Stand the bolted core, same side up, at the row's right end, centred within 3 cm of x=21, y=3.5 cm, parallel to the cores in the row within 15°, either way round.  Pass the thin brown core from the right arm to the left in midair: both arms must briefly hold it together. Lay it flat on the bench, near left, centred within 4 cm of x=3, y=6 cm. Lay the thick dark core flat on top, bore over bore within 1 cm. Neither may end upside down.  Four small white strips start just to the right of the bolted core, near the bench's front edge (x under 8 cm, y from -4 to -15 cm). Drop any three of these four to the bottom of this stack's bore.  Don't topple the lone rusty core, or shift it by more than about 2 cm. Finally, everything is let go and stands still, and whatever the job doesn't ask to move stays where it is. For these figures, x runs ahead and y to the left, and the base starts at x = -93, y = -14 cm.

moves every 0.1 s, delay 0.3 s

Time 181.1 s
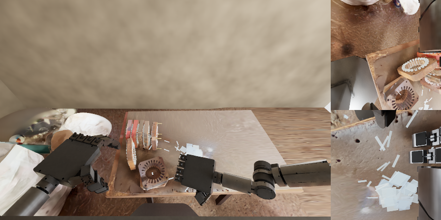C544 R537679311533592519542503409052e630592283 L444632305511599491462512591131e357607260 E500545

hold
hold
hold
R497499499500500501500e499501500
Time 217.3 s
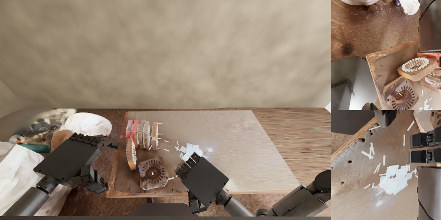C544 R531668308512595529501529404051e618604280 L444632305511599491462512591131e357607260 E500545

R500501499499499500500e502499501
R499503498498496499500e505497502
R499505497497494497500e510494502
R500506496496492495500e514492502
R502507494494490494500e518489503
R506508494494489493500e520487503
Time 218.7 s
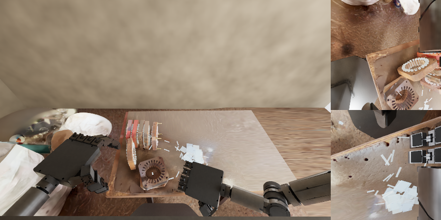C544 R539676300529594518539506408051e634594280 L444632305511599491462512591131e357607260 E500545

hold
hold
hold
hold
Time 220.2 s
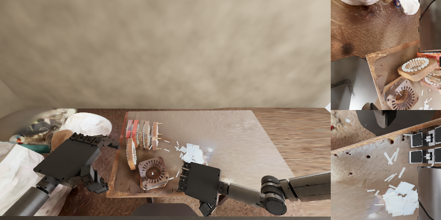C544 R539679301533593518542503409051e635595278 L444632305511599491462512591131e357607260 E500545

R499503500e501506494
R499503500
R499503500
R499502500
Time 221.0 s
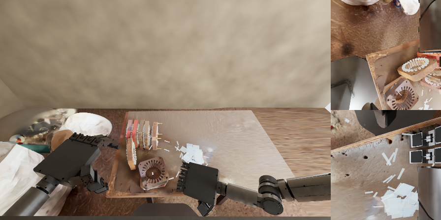C544 R538681302533593518541503409051e634597277 L444632305511599491462512591131e357607260 E500545

R500502500
R500502500e500504496
R499503500e500505496
R499502500
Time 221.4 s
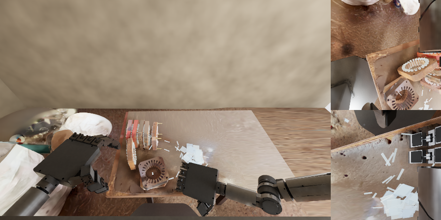C544 R538682302533593518541503409051e633598277 L444632305511599491462512591131e357607260 E500545

hold
hold
hold
hold
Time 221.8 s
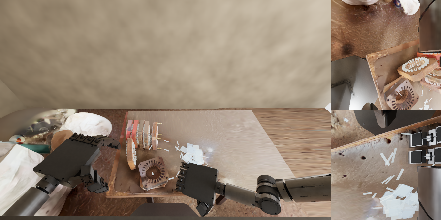C544 R537682303533593519541504409051e633599276 L444632305511599491462512591131e357607260 E500545

R501497496500501500500
R501493492500502500500
R501493493
R501496497
R501499500
R500501500
R499502500
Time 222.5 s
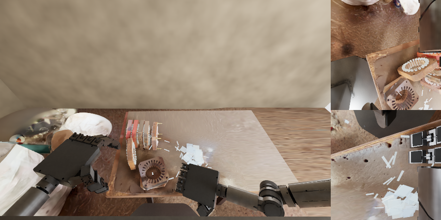C544 R538680300533593518540504408051e635600274 L444632305511599491462512591131e357607260 E500545

R499502501
R499502501
R499502500
R499502500
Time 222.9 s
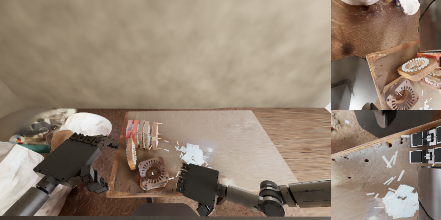C544 R538680300533593518540503408051e635600274 L444632305511599491462512591131e357607260 E500545

R499502500
R499502501
R499502501
R500502500
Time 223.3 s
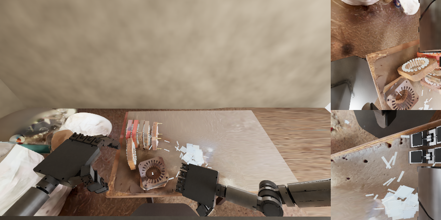C544 R537681300533593518540503408051e634600274 L444632305511599491462512591131e357607260 E500545

R500502500
R500502500
hold
hold
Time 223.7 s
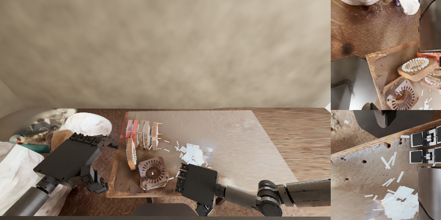C544 R537682301533593518540503408051e634600274 L444632305511599491462512591131e357607260 E500545

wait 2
R499500500500507500500
R498500500500515500500
R497501496498518500500
R496502495498517501500
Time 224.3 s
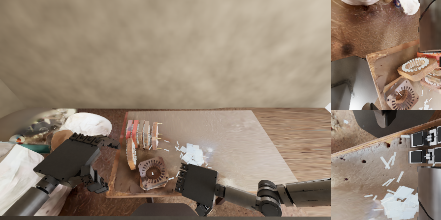C544 R537682301534592518538504408051e633602273 L444632305511599491461512591131e357607260 E500545

R495501496499517501500
R496501497499517500500
R495501497499517501500
R494500497499517501500
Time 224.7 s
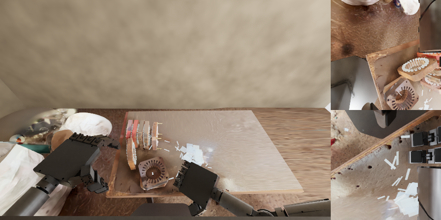C544 R536682301537592509514504401051e629611264 L444632305511599491462512591131e357607260 E500545

R494500498499517500500
R494500499500517500500
R494500499500515501500
R494500499499513501500
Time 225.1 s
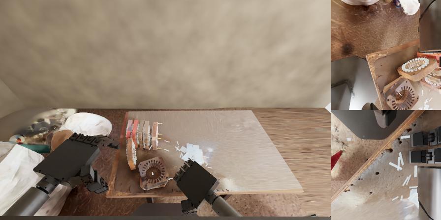C544 R534682301538593499488504401051e619618257 L444632305511599491462512591131e357607260 E500545

R495500500499511500500
R496500500500509500500
R496500501500509500500
R497500501500509500500
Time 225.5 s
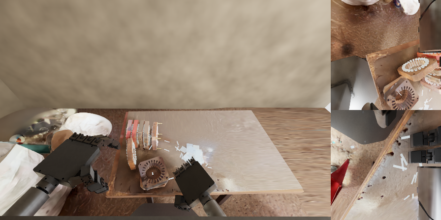C544 R533682302536593490467503406051e608621253 L444632305511599491462512591131e357607260 E500545

R497500500500508500500
R498500500500504500500
R498500501500502500500
R499501502
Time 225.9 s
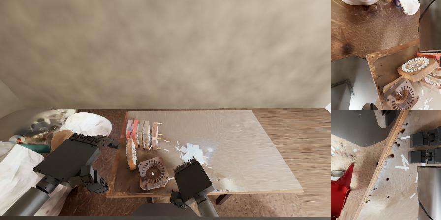C544 R531682302535593486455504411051e600622250 L444632305511599491462512591131e357607260 E500545

R499501502500502500500
R500500502500503500500
R499499502
R499500502500502500500
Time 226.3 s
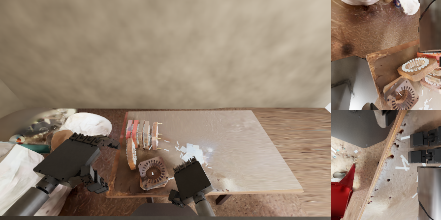C544 R531682303535593485452504413051e597622250 L444632305511599491462512591131e357607260 E500545

R500501502
R500501502500502500500
hold
hold
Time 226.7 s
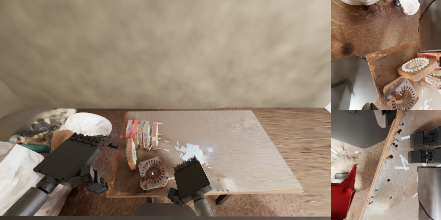C544 R531682303534593484449504414051e595622249 L444632305511599491462512591131e357607260 E500545

hold
hold
hold
hold
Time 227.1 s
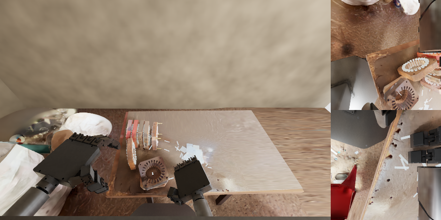C544 R531682304534593483448504415051e595622250 L444632305511599491462512591131e357607260 E500545

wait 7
R500496500
R500493501
R502490501500493501500
R504488500500486501500
R507493501500483500500
R507498502500482500500
R508499503501482500500
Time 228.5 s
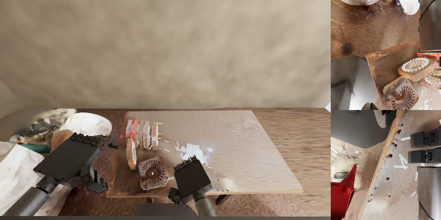C544 R531680303535593485454503411052e599622251 L444632305511599491462512591131e357607260 E500545

R508499503501482500500
R507500503500482499500
R507500504500483499500
R505500504501490500500
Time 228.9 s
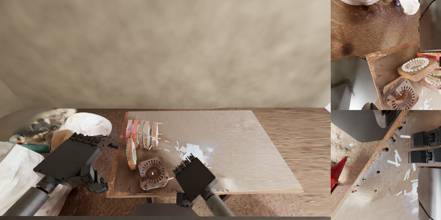C544 R533678304537593495479503402052e615619256 L444632305511599491462512591131e357607260 E500545

R505501504501491500500
R503501502500488500500
R505501504500489499500
R505501504500489499500
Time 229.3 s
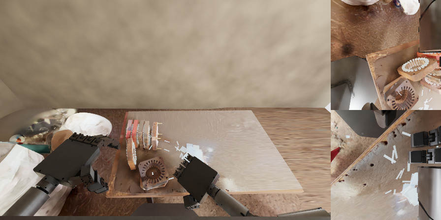C544 R535678304537593503500503400052e625614261 L444632305511599491462512591131e357607260 E500545

R504501504501490500500
R504501504501491500500
R503501503501492499500
R502501503501496499500
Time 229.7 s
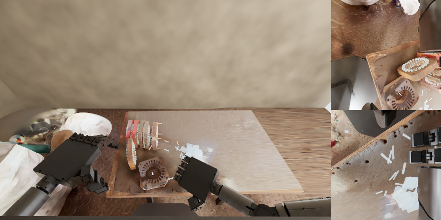C544 R536679305536593508517502401052e631609265 L444632305511599491462512591131e357607260 E500545

R500502501
R499502501
R499502501
R499502500
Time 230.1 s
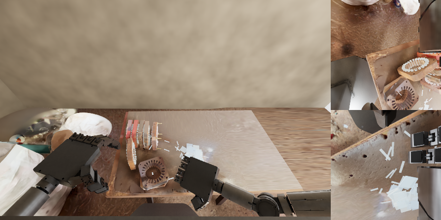C544 R537679306535593512525503403052e633606268 L444632305511599491462512591131e357607260 E500545

R499502500
R499502500
R499502500
R499502500
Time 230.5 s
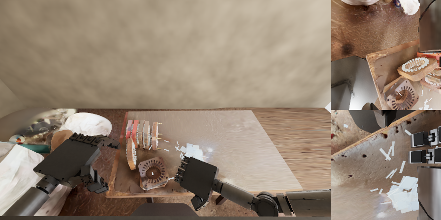C544 R537680306535593512525503403052e633606268 L444632305511599491462512591131e357607260 E500545

hold
hold
hold
hold
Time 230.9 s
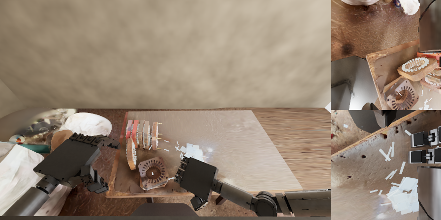C544 R536681306536593512525503403052e632606268 L444632305511599491462512591131e357607260 E500545

R499501500
R499502501
R499502501
R499502501
R499502500
R499502500
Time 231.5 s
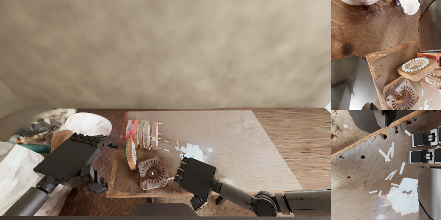C544 R536681306536593512525503403052e632607268 L444632305511599491462512591131e357607260 E500545

R499502500
R499502500
R499502500
hold
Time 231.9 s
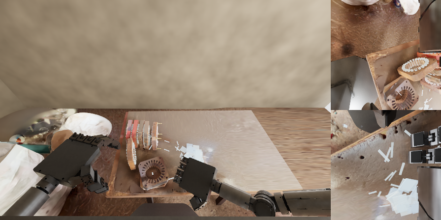C544 R536682306536593512525503403052e631607269 L444632305511599491462512591131e357607260 E500545

hold
hold
hold
hold
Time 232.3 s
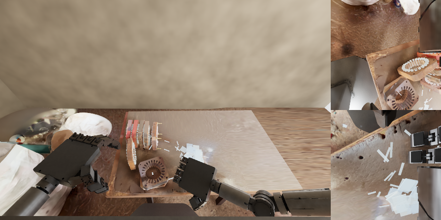C544 R536682307535593512525503403051e631607268 L444632305511599491462512591131e357607260 E500545

R499500496500505500500
R498500492500510500500
R497501489498510501500
R497501489498508501500
R497501491500508500500
R497501491500508500500
R497501492499506501500
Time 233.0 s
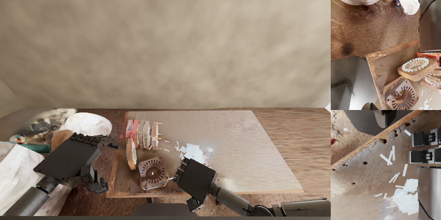C544 R535682305537593508514504401051e628611264 L444632305511599491462512591131e357607260 E500545

R497500493499505501500
R498500494500506500500
R498500494500506500500
R498501495499504500500
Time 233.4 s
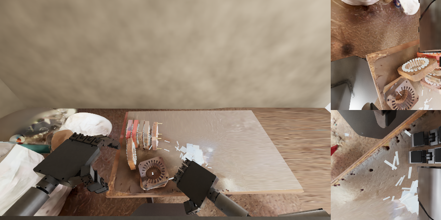C544 R534682302537593505503504400052e625615260 L444632305511599491462512591131e357607260 E500545

R499502496499504500500
R499502496500504500500
R499501497
R499500497500502501500
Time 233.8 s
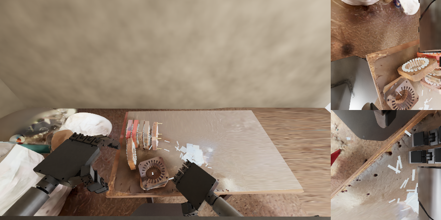C544 R534682300538593501496503400052e622617257 L444632305511599491462512591131e357607260 E500545

R499500498
R499500497
R500500497500501500500
R500501497
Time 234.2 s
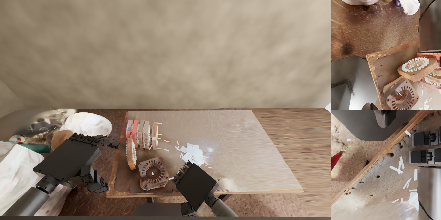C544 R533682299537593500492504400052e620619255 L444632305511599491462512591131e357607260 E500545

R499501497500501500500
R499500498
R499500497500502500500
R499500497
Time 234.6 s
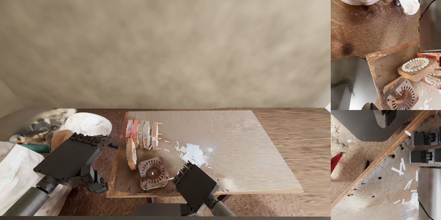C544 R533682298537593500491504401052e620619254 L444632305511599491462512591131e357607260 E500545

R499500497
R500500498
hold
hold
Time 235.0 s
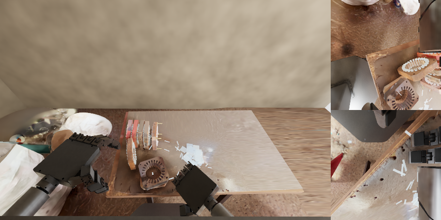C544 R533682297537593499489504401052e619620253 L444632305511599491462512591131e357607260 E500545

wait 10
R500500501
hold
R500497501
R500495501
R500491501
R500488500
R497496503506496504500
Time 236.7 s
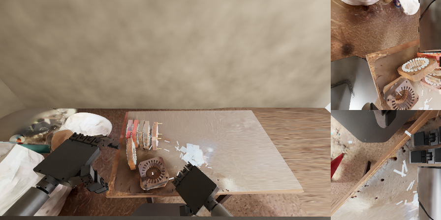C544 R533682296537593499489503401052e619620253 L444632305511599491462512591131e357607260 E500545

R494505506513493507500
R497509508515492506506
R496507508515492506506
R497506507515492506506
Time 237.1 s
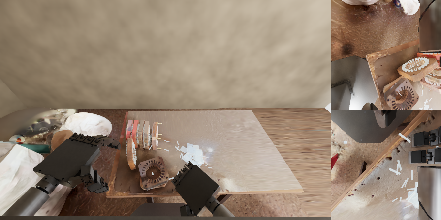C544 R531679297532594506492509401052e620619253 L444632305511599491462512591131e357607260 E500545

R496506505515491506500
R495507503515491507500
R495508501515492507500
R495507499515492506506
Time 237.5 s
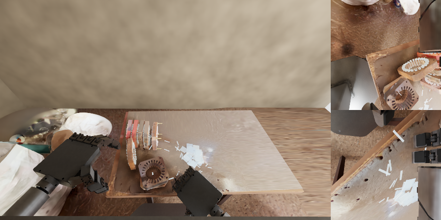C544 R530682299521593529501530405062e619619255 L444632305511599491462512591131e357607260 E500545

R495507498513493505506
R496505498509495504500
R498505499504498502500
R499506501
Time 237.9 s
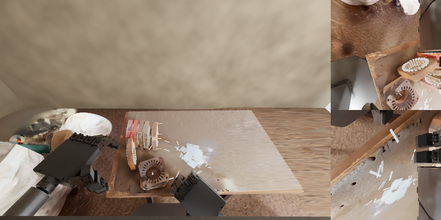C544 R528685300507586551508551414068e612621255 L444632305511599491462512591131e357607260 E500545

R499505502
R500504502
R500503502
R500502503
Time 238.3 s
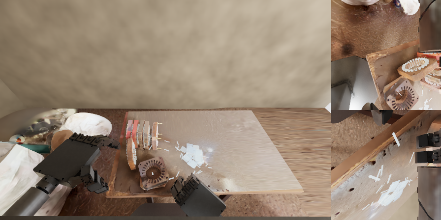C544 R527687300503583556509556417069e605622251 L444632305511599491462512591131e357607260 E500545

R500500504
R500500504
R500501504
R500501503
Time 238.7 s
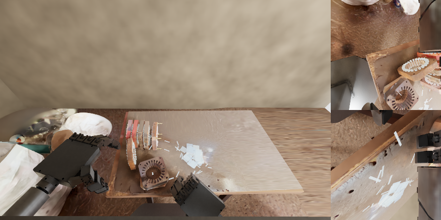C544 R527688301503583556509556417069e603623250 L444632305511599491462512591131e357607260 E500545

R500500503
R501500502
R501500502500500499490
R500500503500500499490
